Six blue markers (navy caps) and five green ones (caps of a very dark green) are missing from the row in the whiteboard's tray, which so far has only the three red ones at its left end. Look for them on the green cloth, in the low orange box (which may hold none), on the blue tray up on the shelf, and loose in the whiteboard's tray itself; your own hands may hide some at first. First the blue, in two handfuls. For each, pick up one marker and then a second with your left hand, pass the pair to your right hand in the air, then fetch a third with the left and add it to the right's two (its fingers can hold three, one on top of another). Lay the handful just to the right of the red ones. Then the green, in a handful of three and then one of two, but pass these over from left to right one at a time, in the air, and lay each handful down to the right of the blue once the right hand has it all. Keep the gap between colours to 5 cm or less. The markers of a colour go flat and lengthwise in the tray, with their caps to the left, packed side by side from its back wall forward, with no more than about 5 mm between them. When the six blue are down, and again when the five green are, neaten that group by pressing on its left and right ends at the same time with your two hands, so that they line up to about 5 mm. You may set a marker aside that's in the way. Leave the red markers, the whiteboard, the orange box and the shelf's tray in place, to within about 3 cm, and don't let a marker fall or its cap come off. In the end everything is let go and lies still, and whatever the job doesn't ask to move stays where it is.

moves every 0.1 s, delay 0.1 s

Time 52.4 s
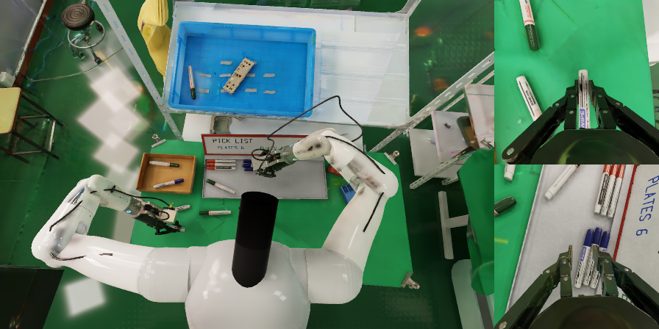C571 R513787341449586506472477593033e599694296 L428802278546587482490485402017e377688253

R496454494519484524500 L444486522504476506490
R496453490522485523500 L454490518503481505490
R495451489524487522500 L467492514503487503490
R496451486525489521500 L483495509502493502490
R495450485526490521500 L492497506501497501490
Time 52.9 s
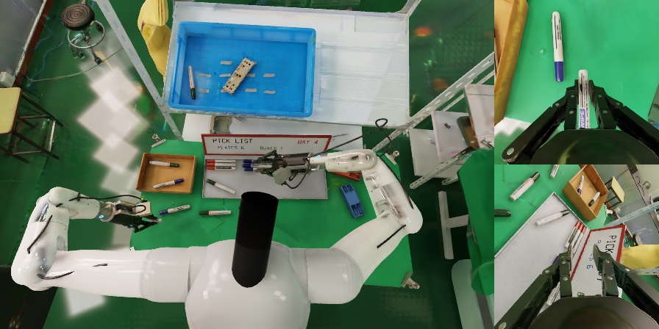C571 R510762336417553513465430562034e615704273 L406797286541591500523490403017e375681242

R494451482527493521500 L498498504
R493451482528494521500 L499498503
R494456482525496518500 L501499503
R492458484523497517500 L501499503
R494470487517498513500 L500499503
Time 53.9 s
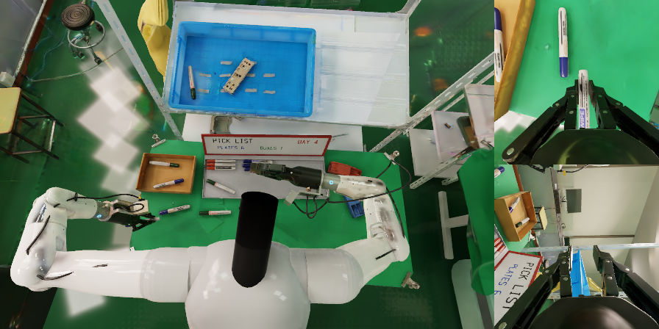C571 R506731324402501518499400500034e612721256 L405797287541591502525491404017e375681241

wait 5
L506500504
L512501507501499499490
L524503514501500497490
L532505517500499496490
L538506520501500495490
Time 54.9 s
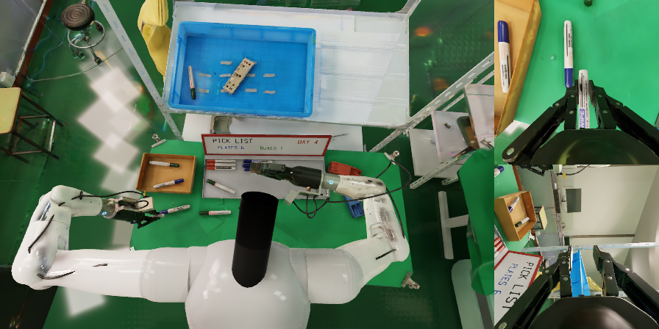C571 R506731324402501518499400500034e612721256 L411797292543590503525491404017e375682243

L539507520501500495490
L538507519500500496490
L538507518500500496490
L528510513501500497490
L520514508500500498490
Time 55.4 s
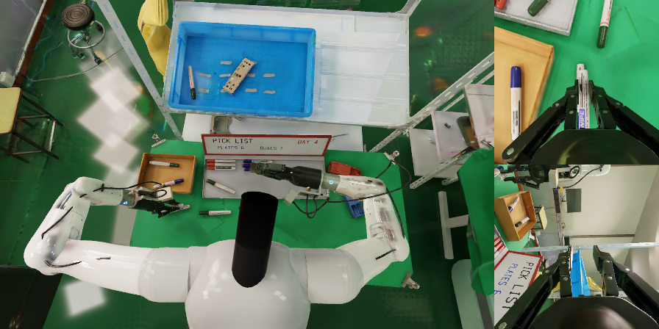C571 R506731324402501518499400500034e612721256 L431800303550586506525492404017e377687251

L509513501
L504510499
L499507497
L500503498
L500502498
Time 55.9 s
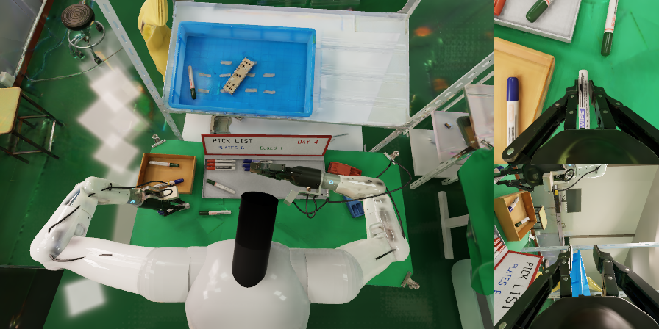C571 R506731324402501518499400500034e612721256 L434804304551586505525491404017e377689253

L500502498
L500502498
L500502498
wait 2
L500502499
L500503499
L500504499
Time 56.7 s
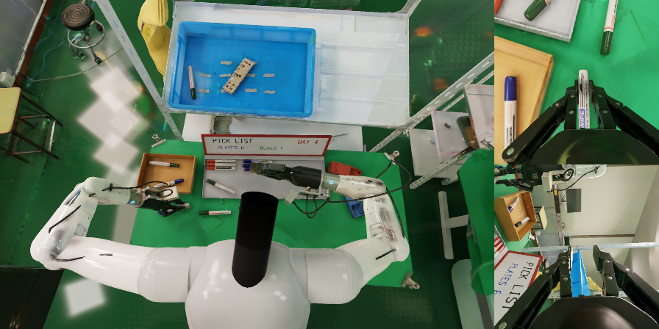C571 R506731324402501518499400500034e612721256 L434804304551586505525491404017e377689253

L500504500
L500502500500500500514
L500501500500500500506
L500503500
L500505500
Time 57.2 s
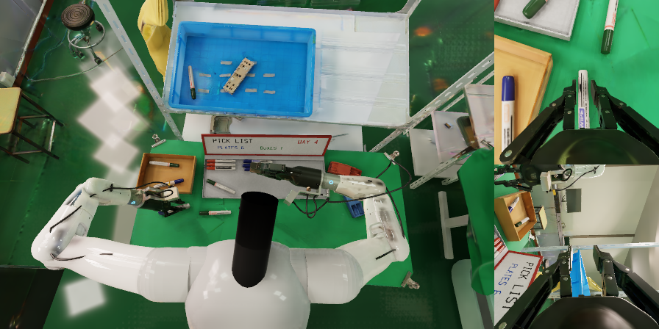C571 R506731324402501518499400500034e612721256 L434806303551586505525491404023e378690254

L500506500
L500506500
L500506500
L501506500
L501505500
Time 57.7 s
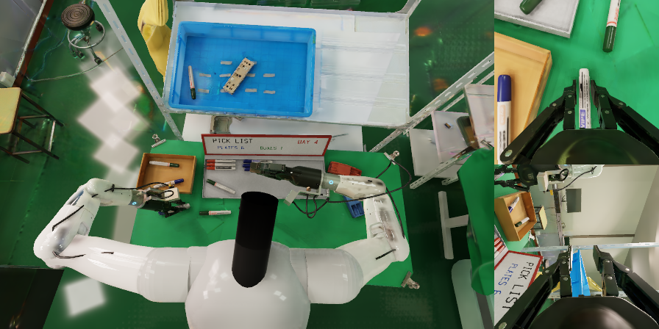C571 R506731324402501518499400500034e612721256 L434808303551586505525491404023e378691254

L500503499
L500503499500500500493
L500504500500500500493
L500504500500500500495
L500504500
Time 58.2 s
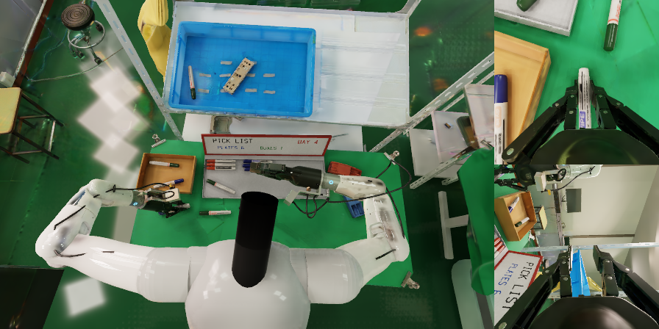C571 R506731324402501518499400500034e612721256 L434810303551586505525491404017e378692255

L500503499
hold
L499501499500500500483
L499501499500500500484
L499501499500500500485
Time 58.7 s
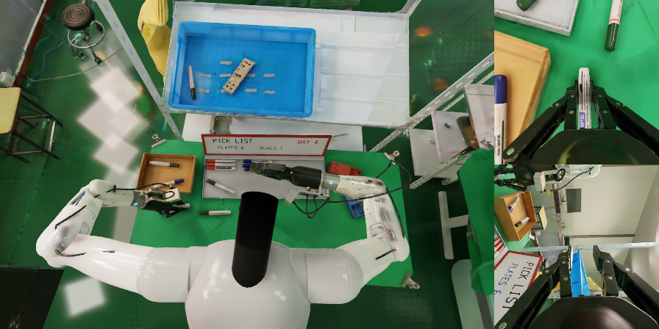C571 R506731324402501518499400500034e612721256 L434811303551586505526491404017e378692255

L499501499500500500485
L499501499500500500485
hold
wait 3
L500495500
L500490501
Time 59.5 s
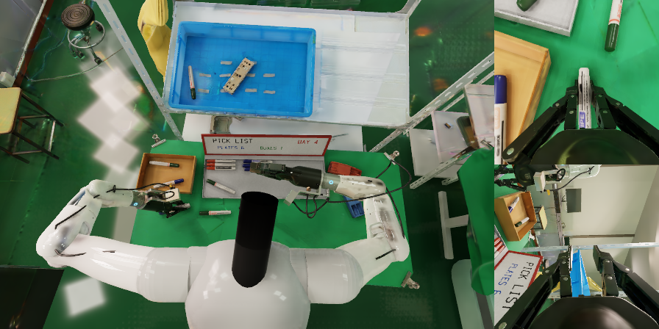C571 R506731324402501518499400500034e612721256 L434811303551586505526491404017e378692255

L507479505497496498490
L514470508494492496490
L527461513490488492490
L536457515487485490490
L543456518485484488490
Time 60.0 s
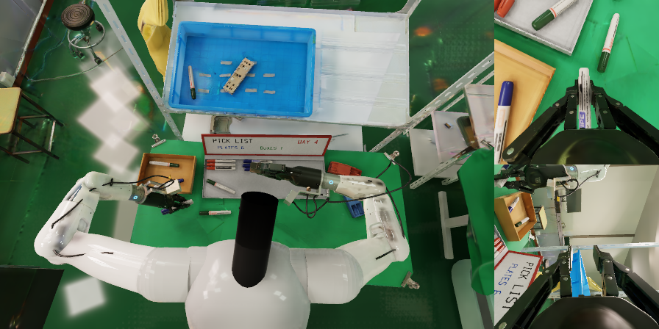C571 R506731324402501518499400500034e612721256 L441798306557582502539476411017e379690258

L544456518483483487490
L545456519482483486490
L546455519483484486490
L545455520484485484490
L544455520485485483490
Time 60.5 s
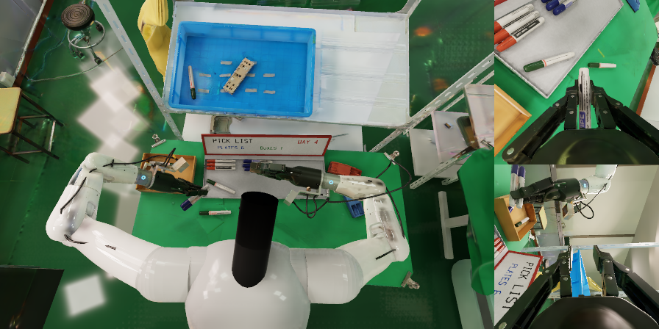C571 R506731324402501518499400500034e612721256 L463776315575566499553440440017e383692268

L543455521484486482490
L542455521485487480490
L542455523486488479490
L541456522486489478490
L541456524486491477490
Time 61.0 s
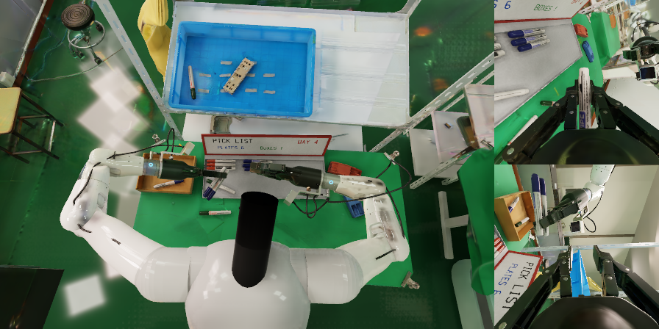C571 R506731324402501518499400500034e612721256 L484754327592538506538412473017e387697275

L540456524486492477490
L537459522487493479490
L532464520489494482490
L521475516492496487490
L514481510495497491490
